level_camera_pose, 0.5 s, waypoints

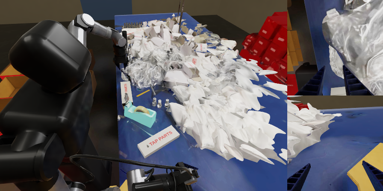R 244 670 177, 94 27 21, 21 0 -98, 103. L -178 700 1042, 0 98 18, 100 -1 6, 37. Camera 778, 0 70 72, 100 -1 0
R561667294594527521521500402103 L456675510500598518600499506037

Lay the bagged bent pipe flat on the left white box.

L455690512500598517600500505036
